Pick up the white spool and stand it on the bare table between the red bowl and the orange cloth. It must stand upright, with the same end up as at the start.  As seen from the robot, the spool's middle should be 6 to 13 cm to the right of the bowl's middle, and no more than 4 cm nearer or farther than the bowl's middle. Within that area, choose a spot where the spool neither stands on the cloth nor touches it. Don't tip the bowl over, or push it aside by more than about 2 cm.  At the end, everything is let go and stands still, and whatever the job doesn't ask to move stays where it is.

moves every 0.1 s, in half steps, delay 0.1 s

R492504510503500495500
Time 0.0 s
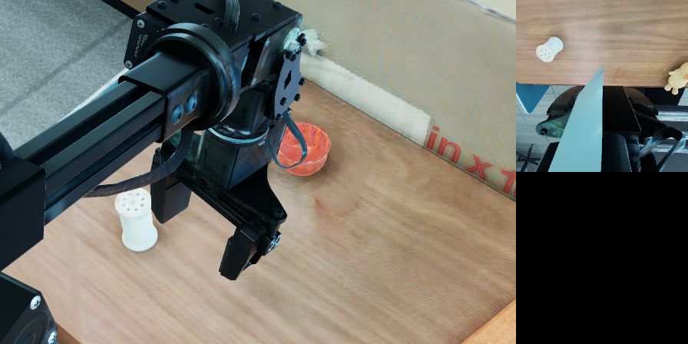C552 R488619332478597487426492567050

R480512514503500493500
R465520531503498493500
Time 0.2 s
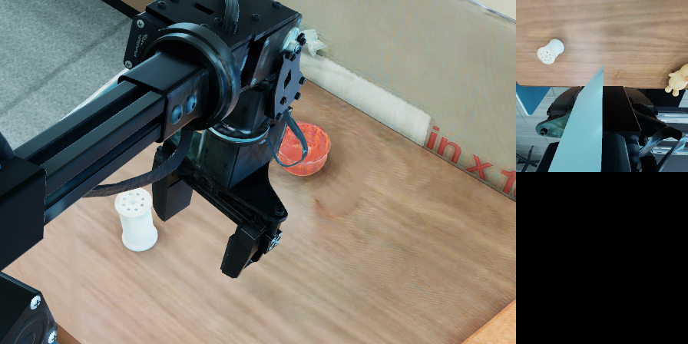C552 R488619333480597489427492568050

R452524544500496492500
R456522535499496494500
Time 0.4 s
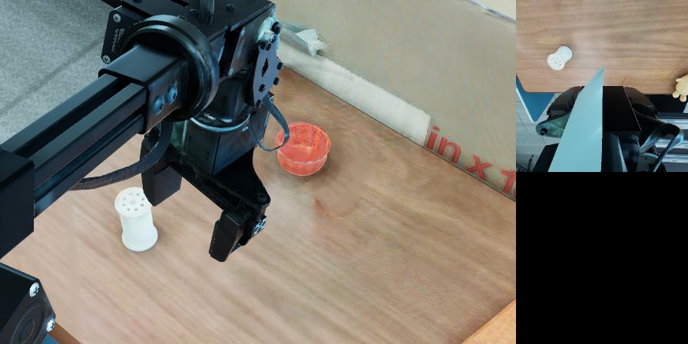C552 R485620337483598493427493568050

R456528535499494496500
R457530541501496494500
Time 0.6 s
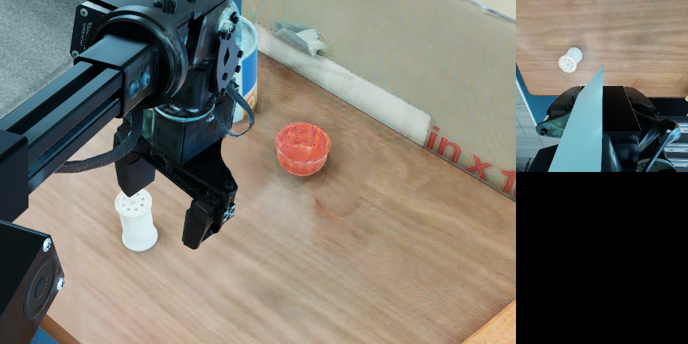C552 R481622341485599493426494567050

R458528537499496494500
R463528530499496494500
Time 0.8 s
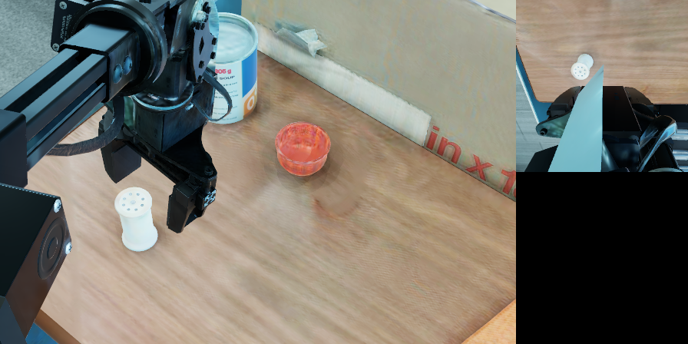C552 R477624345487599495426494567050

R470528524500496492500
R474526515499496494500
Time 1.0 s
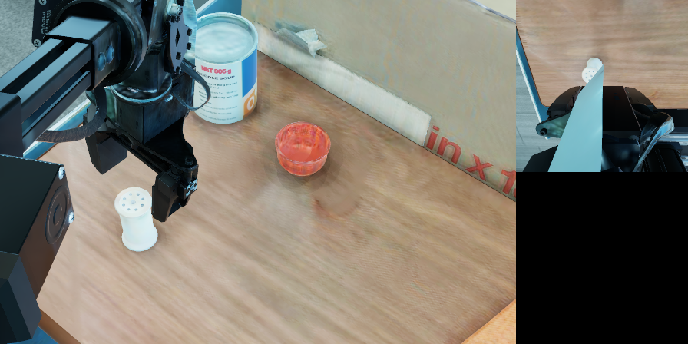C552 R475626349490599496426495567050

R480524510499498494500
R485524507500498492500
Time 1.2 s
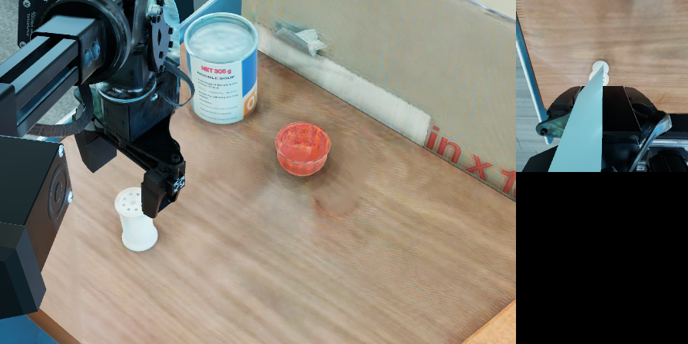C552 R473628351492600498425496566050

R488520502500498492500
R489520498500498492500
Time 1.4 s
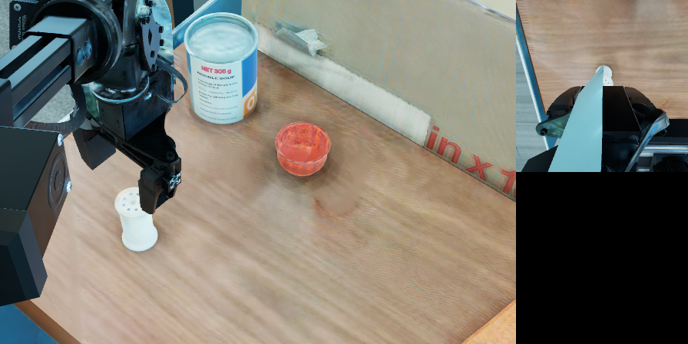C552 R472629353495600500425496566050

R491522498500498492500
R491518496499498494500
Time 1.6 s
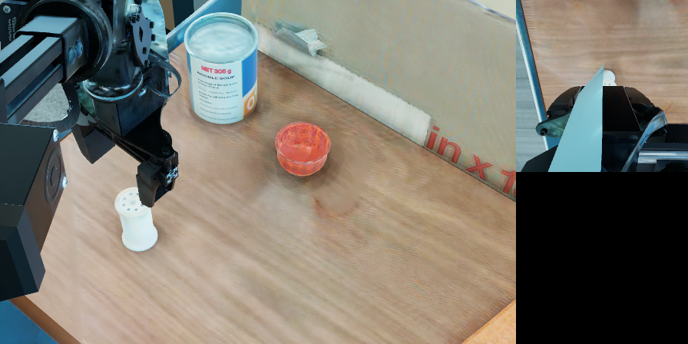C552 R472630355499600504425496566050

R492518489496498499500
R493520487494498499500
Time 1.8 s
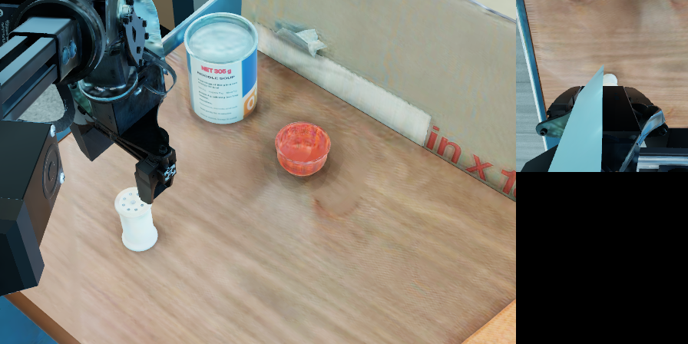C552 R472630355500600506424496565050

R498518488492498500500
R502516487492500500500
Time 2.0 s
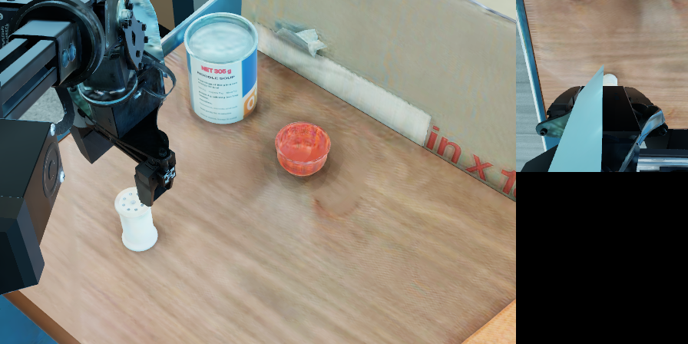C552 R472631355500600506424497565050

R500512488494500501500
R498510488
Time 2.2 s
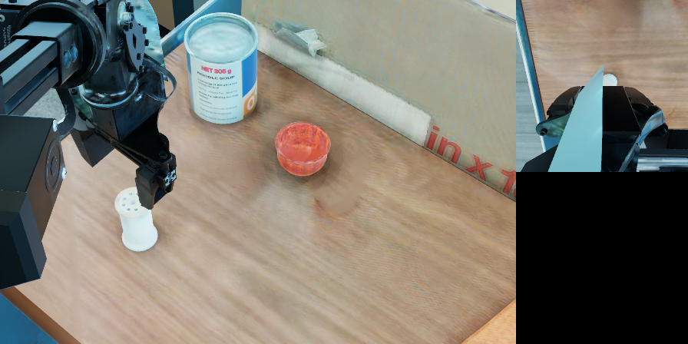C552 R472632355500600505424497565050

R498510488
R498510488494500499500
R496510489494500499500
R496510489494498501500
R498510488494498501500
R498510488494500501500
R496510489494500501500
R496510489494500499500
R496510489494500499500
R496510489494498501500
R498510488494498501500
R498510488494500501500
R496510489494500501500
R496510489494500499500
R496510489494500499500
R498510488494498501500
R498510488494498501500
R496510489494500501500
R496510489494500499500
R498510488494500499500
R498510488494498501500
R498510488494498501500
R496510489494500501500
R503516483494500501500
R510520478494500499500
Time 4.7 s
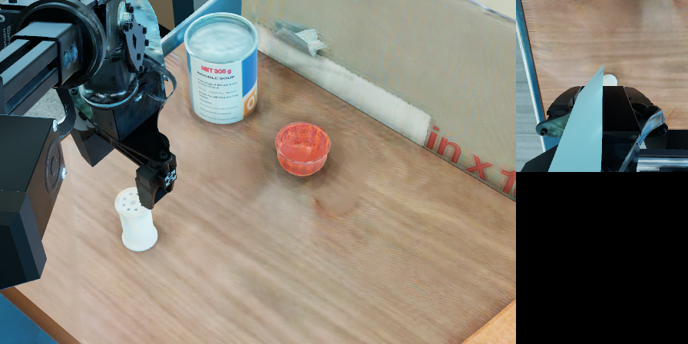C552 R472632355500600505424497565050

R508534478494500499500
R505546483494498501500
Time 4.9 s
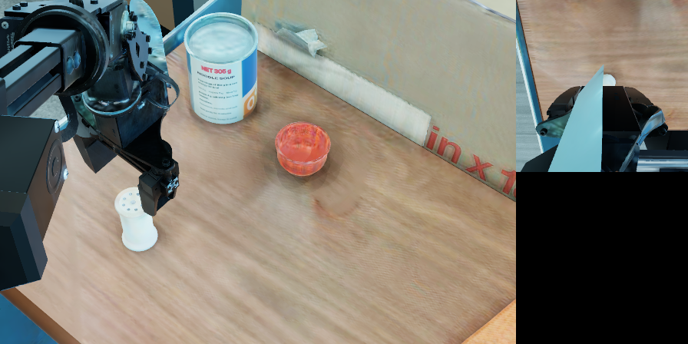C552 R473633354500600506425497566050

R501548484492498502500
R499544484492500502500
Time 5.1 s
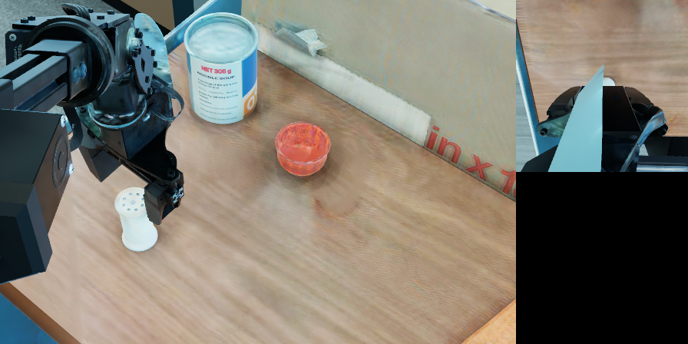C552 R473637354501600506424496565050

R499532486492500502500
R499522486492500500500
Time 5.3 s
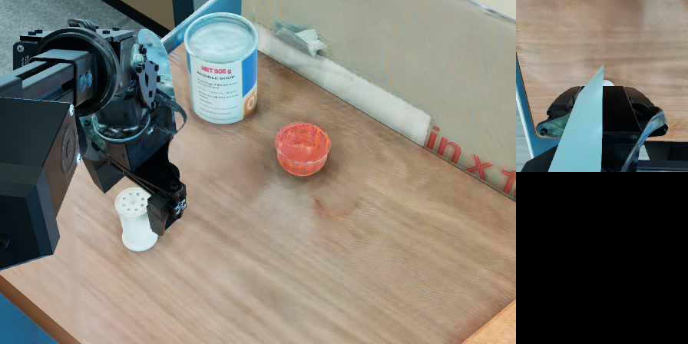C552 R473640354501600506424497565050

R497516486494500499466
R498512488494500501466
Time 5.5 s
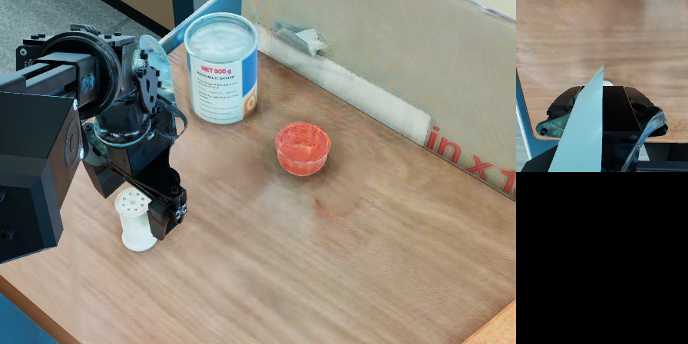C552 R473641354500600505424497565044

R499510486494498501478
R499510486494498501489
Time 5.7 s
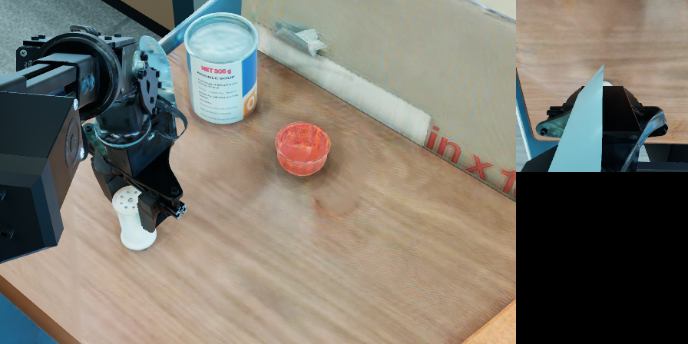C552 R473641354501600505424497565028

R499510486494500501489
R497510486494500501489
R497496486494500501490
R497484486494500501490
R495466487494500501490
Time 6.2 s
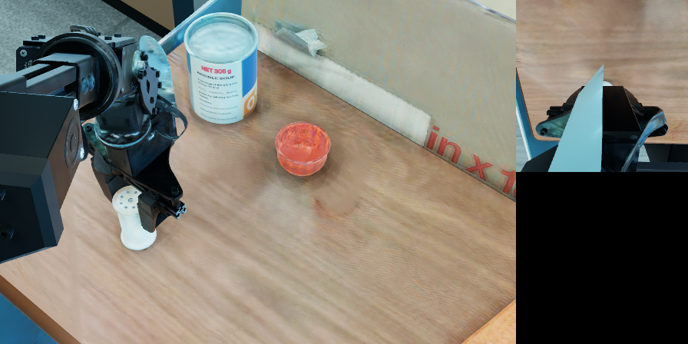C552 R473641354500600505424497565028

R496452489
R496460491
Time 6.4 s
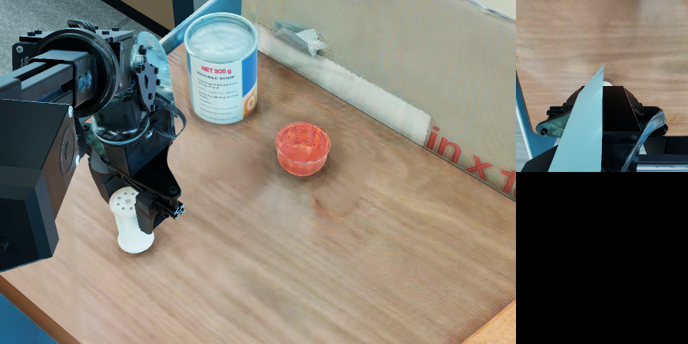C552 R473638352500600502424499565028

R495474495
R495488493
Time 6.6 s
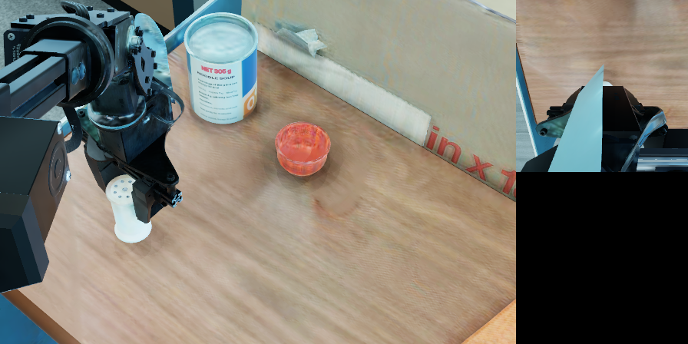C552 R473634352500600502424499565028

R496496493
R496500493
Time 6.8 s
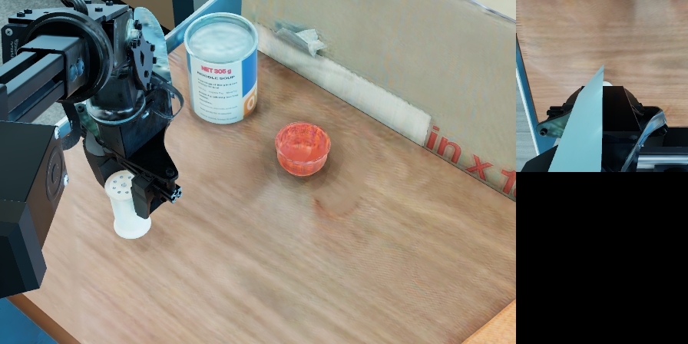C552 R473633352500600503424499565028

R496502493
R496502493
R496502491
R496502491
R496502493
R496502493
R496502491
R494502491
R496502493
R496502493
R496502491
R494502491
R495502493
R496502493
R496502491
R496502491
R496502493
R496502493
R496502491
R494502491
R496502493
R496502491
R511502492
R525502493
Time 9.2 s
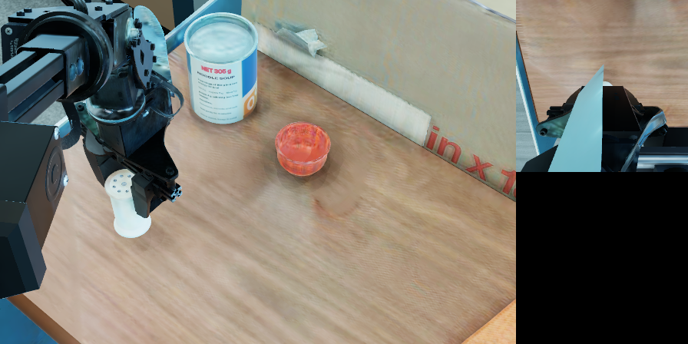C552 R473633352500600503424498565028

R552502496
R570504494494502501490
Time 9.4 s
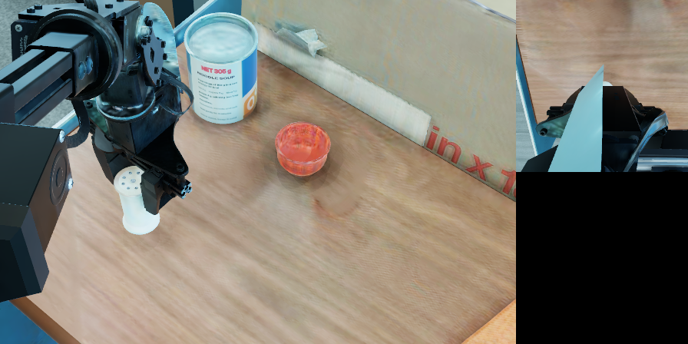C552 R476632353501600504423498564028

R568504495494504501490
R568508493492502502490
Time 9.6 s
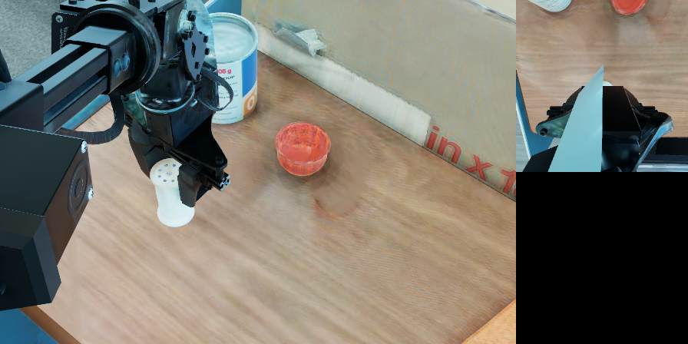C552 R483631353501600505424498565028

R570508494494500501490
R574508494494502501490
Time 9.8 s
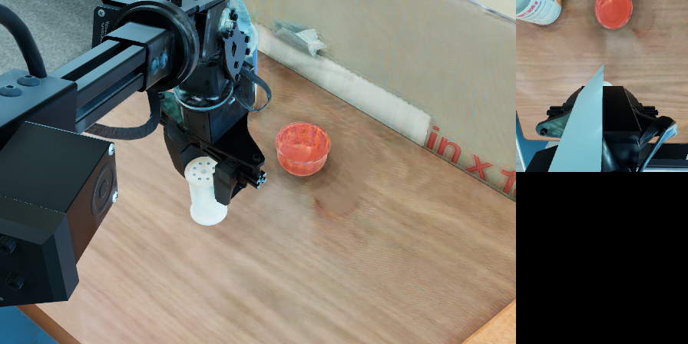C552 R490631354502600505423498564028

R549508492493504504490
R547510493493502504490
